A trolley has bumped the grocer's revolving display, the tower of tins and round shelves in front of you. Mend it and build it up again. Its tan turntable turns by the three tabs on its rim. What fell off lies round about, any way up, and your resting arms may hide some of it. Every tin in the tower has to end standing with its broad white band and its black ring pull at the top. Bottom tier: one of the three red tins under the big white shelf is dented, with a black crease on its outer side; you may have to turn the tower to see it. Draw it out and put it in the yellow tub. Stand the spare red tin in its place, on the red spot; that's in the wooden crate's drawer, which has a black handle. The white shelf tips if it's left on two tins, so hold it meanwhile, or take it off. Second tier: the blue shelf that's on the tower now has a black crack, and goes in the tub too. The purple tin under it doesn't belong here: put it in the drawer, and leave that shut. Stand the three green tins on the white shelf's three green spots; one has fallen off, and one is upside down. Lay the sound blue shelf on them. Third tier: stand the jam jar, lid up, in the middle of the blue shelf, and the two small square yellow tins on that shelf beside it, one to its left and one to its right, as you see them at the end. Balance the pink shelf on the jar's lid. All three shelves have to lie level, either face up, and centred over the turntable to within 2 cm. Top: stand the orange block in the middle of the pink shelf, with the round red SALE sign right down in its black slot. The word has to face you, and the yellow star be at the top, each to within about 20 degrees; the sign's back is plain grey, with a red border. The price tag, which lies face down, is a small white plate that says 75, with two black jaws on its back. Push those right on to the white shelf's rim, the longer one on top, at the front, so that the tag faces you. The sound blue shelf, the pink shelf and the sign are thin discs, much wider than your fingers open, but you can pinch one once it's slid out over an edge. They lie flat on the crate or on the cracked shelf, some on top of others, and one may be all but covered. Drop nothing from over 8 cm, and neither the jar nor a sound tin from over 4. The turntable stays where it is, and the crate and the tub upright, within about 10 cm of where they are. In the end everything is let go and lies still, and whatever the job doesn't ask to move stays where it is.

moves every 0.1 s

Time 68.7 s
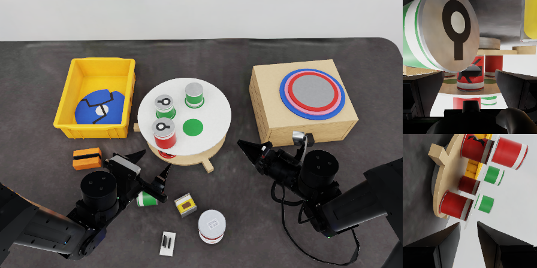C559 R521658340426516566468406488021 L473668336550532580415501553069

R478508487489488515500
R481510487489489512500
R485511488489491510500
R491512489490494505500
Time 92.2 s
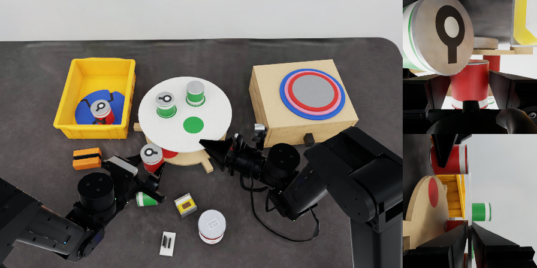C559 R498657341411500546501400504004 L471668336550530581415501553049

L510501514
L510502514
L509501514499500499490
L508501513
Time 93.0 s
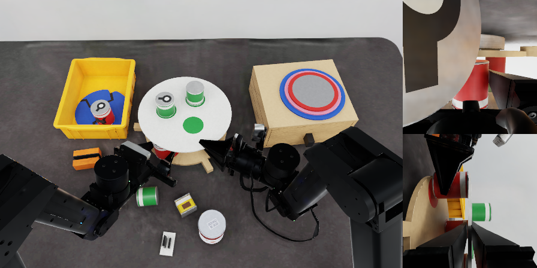C559 R498657341411500546501400504004 L477669345551531580415502553049

L505500507
L505500507
L504500505
L502501503
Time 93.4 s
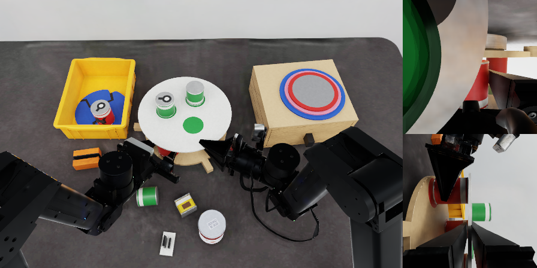C559 R498657341411500546501400504004 L479669347551531580415502553049

L501501502
hold
hold
hold
hold
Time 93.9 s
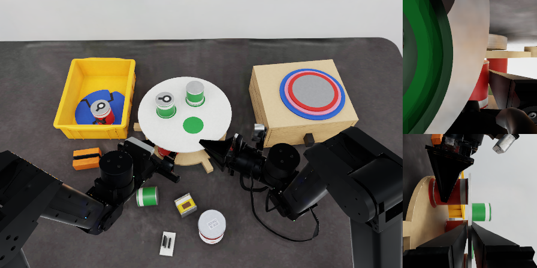C559 R498657341411500546501400504004 L479669347551531580415502553049

hold
R500500500500500500521 L500501500500500500520
R500500500500500500521 L500500500500500500520
R500500500500501500515 L500500500500500500517
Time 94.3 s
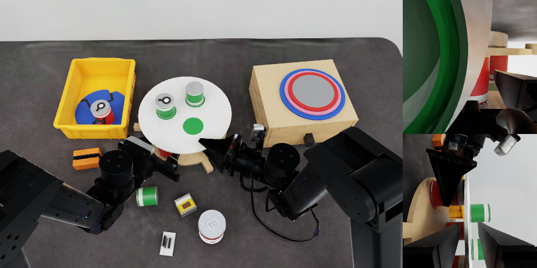C559 R498658340410501544501400504023 L479668348551529581415502553067

L499504498
L499505498
R501499502 L499505498
R501500502 L499504498
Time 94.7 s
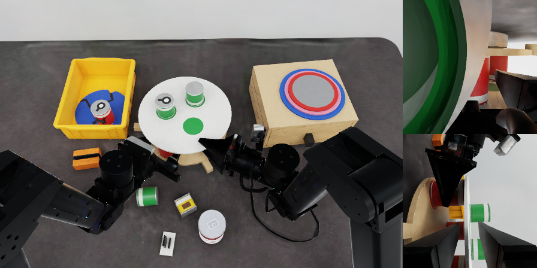C559 R498657340411501545501400504024 L479668348551530581415502553068

L499503499
L499502499
hold
hold
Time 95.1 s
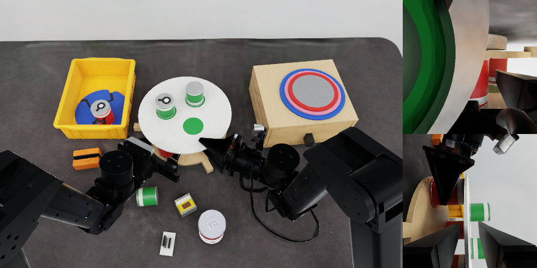C559 R498657340411501546501400504024 L479669347551531580415502553068

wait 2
R514500493 L493499489
R527500486 L486498478
R522498489 L490496483
R521494489505502495500 L492490487
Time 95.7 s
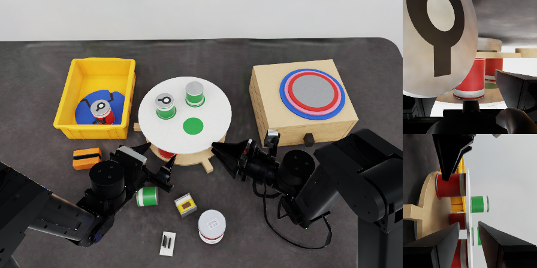C559 R506657337412501548500400504024 L475669341550532580415502552068

R527492486507506490500 L491487485501502500500
R523494491506506490500 L493490487
R521496493506507488500 L495483489498502503500
R524496492507508485500 L495473490497503505500
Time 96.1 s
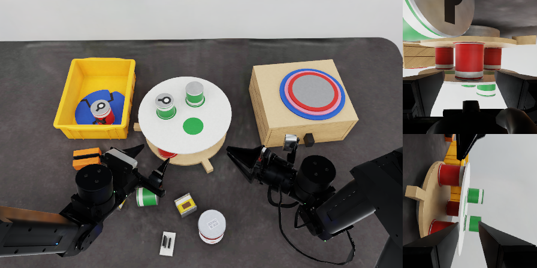C559 R514654333416507553490401497024 L472663337551531580415502553068

R527494492509509482500 L498467494495504506505
R525496493508508481500 L501470499493505508505
R517501496504506486500 L502482499494504506500
R516502496503505487500 L505484505493505507500
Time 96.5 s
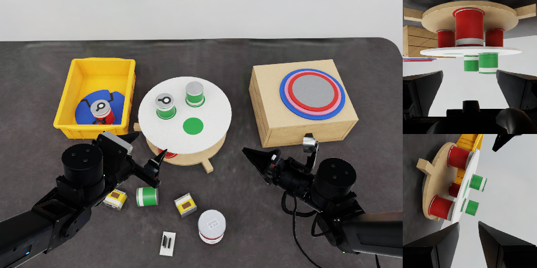C559 R523650330424517563469406487024 L472650336552540575418499557073

R519499494503505485500 L510479512492507508500
R516498495504505487500 L510476513495507507500
R515501495502504486500 L511483514493507508505
R517500495502504485500 L514484519491508509505
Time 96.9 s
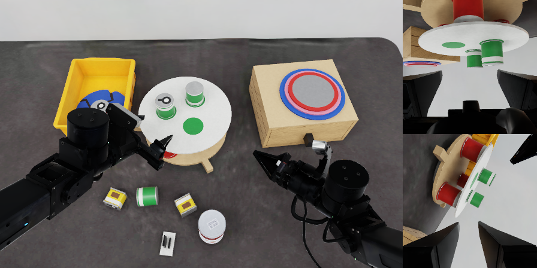C559 R528648328430524568455412485024 L475643342553549569422497563075

R518497495503503485500 L516480522492508508500
R518496496503503484500 L517485523492509507500
R519494495503503483500 L518490525491509507500
R517495496502503486500 L515493521493508506500
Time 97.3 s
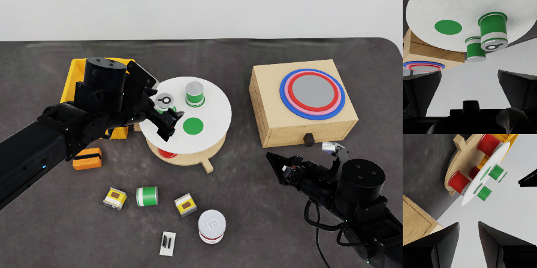C559 R536646326440534572437424483024 L482636354554562557429497571077

R518496494501502484500 L516500521494507505500
R521493493502502481500 L518505525494507504500
R516494496502502486500 L514505518495506503500
R515496496501501487500 L513509517496505502500
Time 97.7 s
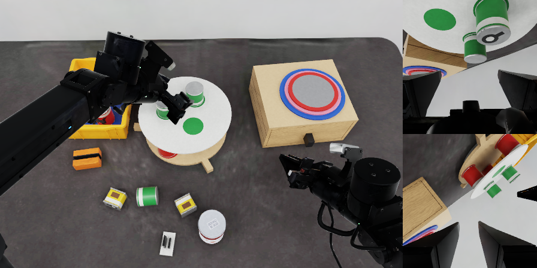C559 R541643324448541574425436482024 L487637361554568549434499575077

R516494495500500486500 L516512523497505502500
R517490495501500485500 L518516526496505502500
R520491493501500482500 L511510514497504501500
R523491491500499479500 L506502503
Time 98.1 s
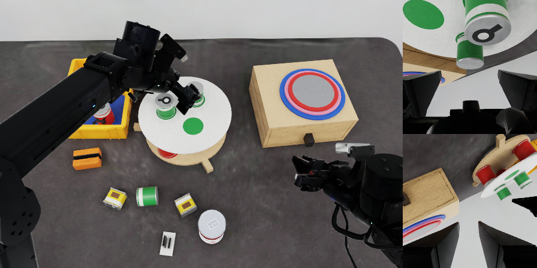C559 R547641322456550575414451482024 L492643369554572543437501578077

R525490491499498478500 L503497500
R525490490498498477500 L503497501
R516494493499498485500 L503497501
R515494493499498487500 L503497501
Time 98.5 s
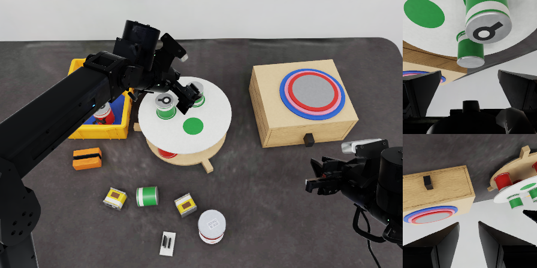C559 R556638319469561573405476480024 L492642369555572543438501578077

R515493493498497487500 L502499500
R515491494499497487500
R509495496499498492500
R508495496499498493500
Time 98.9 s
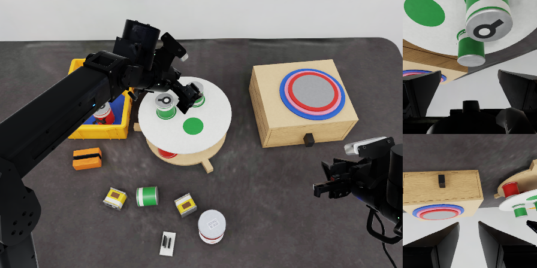C559 R560637317475566571403487478024 L492642369556571543438501579077

R508493497499499493500
R508493497499499493500
R508494497499498494500
R508494496499498494500
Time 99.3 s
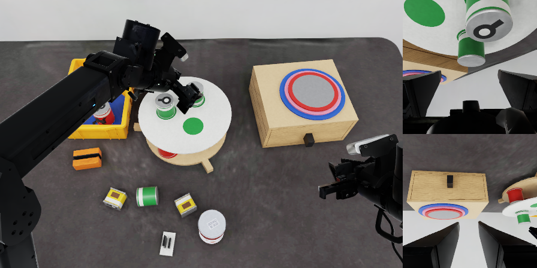C559 R564636316480569569403496476024 L492642369556571543438501579077

R507493496499498494500
R505494497499499496500
R503496499
R501496499
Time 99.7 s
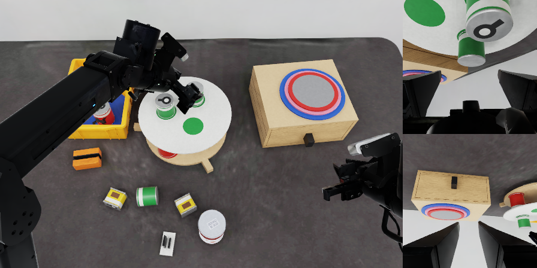C559 R565635315482571568403500475024 L492642369556571543438501579077

R501496500
R501496500
R500495500
R499497499
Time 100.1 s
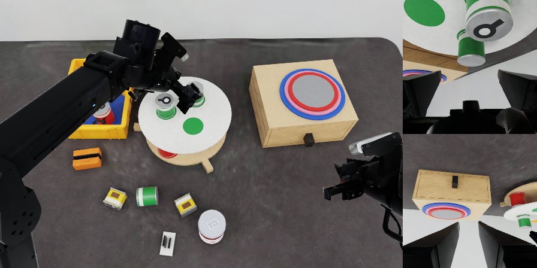C559 R565634315482571568403500475024 L492642369556571543438501579077

hold
hold
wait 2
L502507502
L505515505
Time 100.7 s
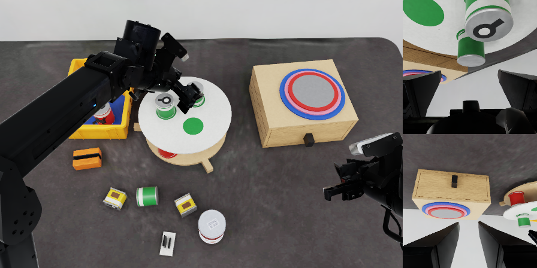C559 R565634315482571568403500475024 L493643370556571543438501579077

L504513503
L503512503
L503509504
L503512504
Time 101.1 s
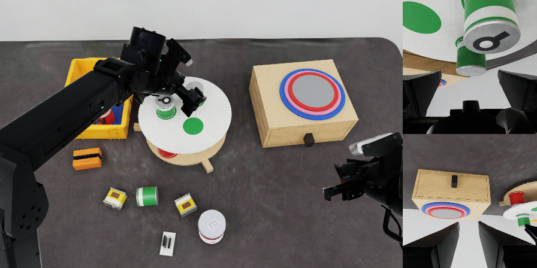C559 R565634315482571568403500475024 L495647371556571543439501579077

L501509502
L501507503
L501506503
L501508503
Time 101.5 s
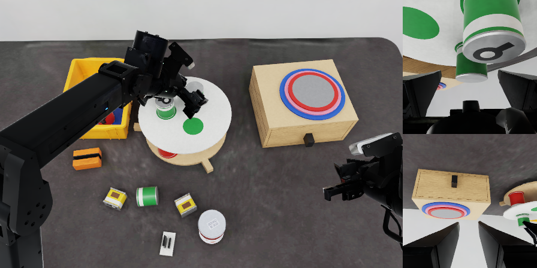C559 R565634315482571568403500475024 L496650372556571542439501579077

L501509503
L501509503
L501507502
L500504501500498501460
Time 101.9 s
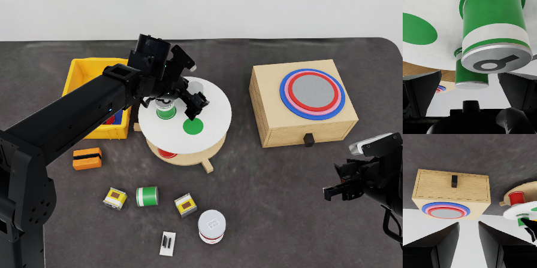C559 R565634315482571568403500475024 L496652372556571542439501580070

L499502501500498501460
L498501501500498501460
L498501501500499501460
L498501501500499501460
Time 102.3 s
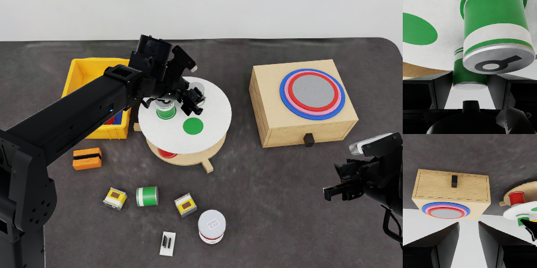C559 R565634315482571568403500475024 L497653373556571543439500579043

L498501501500499501460
L498501501500499501460
L498501500
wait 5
R495499501501502507500 L499490499
R490499501502504515500 L499480498500499500490
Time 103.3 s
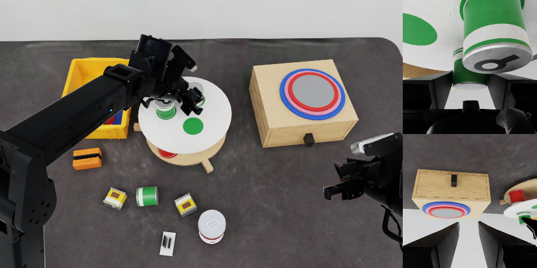C559 R564634315481569569403496477024 L495652372554573543438500578043

R487500501502505520508 L499476488503497496490
R485501501501506522508 L502473478508496491490
R485500502501505522507 L504474472511494487490
R485500502501504521500 L506476470512493485490
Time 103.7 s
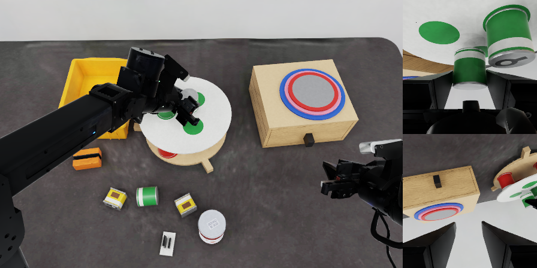C559 R560634315469562572406471484033 L493648362554566552431499573043

R490499501501502515500 L506479481510496487490
R490499501500502515505 L505479482510495486490
R488500501499503518505 L503480475511494484490
R485500501498503522506 L504478468511494481490
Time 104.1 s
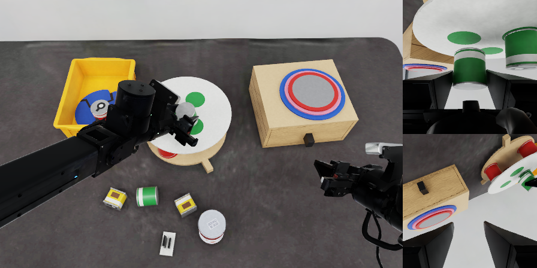C559 R556634316460555573413452488039 L492646351557553563425502566043

R485499501498502523500 L505475470511494478490
R485499501497501522506 L503475472511494477490
R484498501497500522500 L503476472510495477490
R484498501496500522506 L503475472509496477490
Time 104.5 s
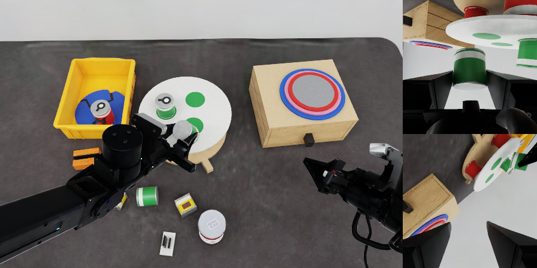C559 R550634316447545572430429493046 L492643339561533572421514560043

R485498501496500522500 L503475472508497477490
R485498501495499522506 L504475472508497477490
R484498500494498522505 L504476472507497476490
R484498500494497521507 L506476473506498476490
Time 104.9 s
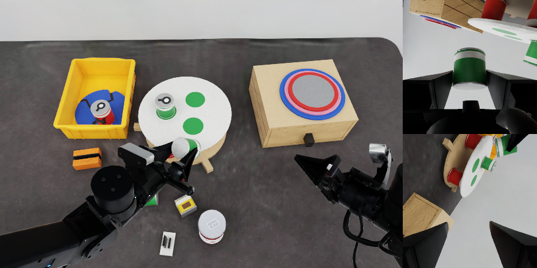C559 R545634316436535569452412499054 L492640328562514577423530557043

R484498500493496521500 L507476474506499476490
R484498500492495520506 L515475478505500476490
R484498499492494520500 L522475481503500477490
R484498499492494519506 L516479488503500484490
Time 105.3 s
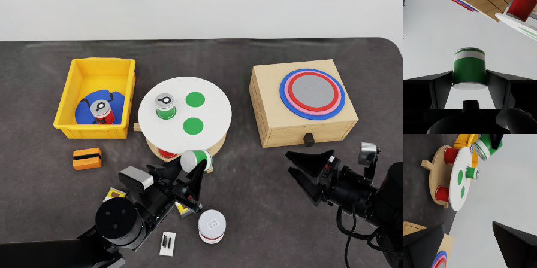C559 R540634316427526563472404507061 L497636320562499578430545556043

R484497498491494519505 L506483496503500491490
R484497498490493518507 L502486499503501495490
R484498498490492517505 L503488498502502496490
R484498498489491517505 L504489498502502496490
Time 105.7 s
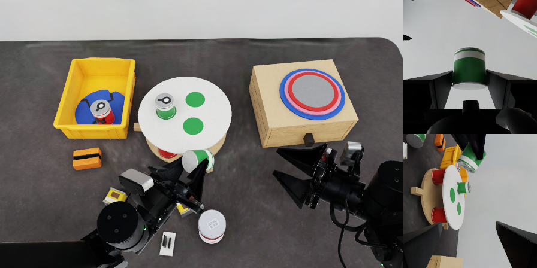C559 R534634317417515553496402522069 L498634320561495579432548555043

R484497498489491516500 L504490498502502497490
R484497497489490515500 L503492498502502498490
R484498497488489514500 L502495499
R484498497487489513500 L502497499
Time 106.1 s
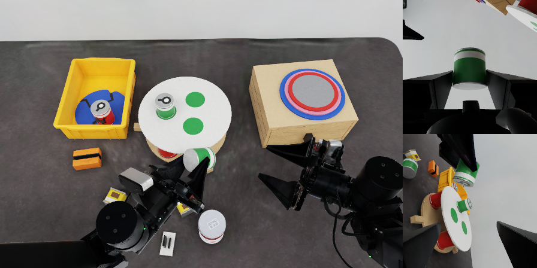C559 R528635317409507541511409539071 L498632319562492578434549557043

R484498496487488513500
R484496497487488512500
R484496497487488511500
R483496497486487509500
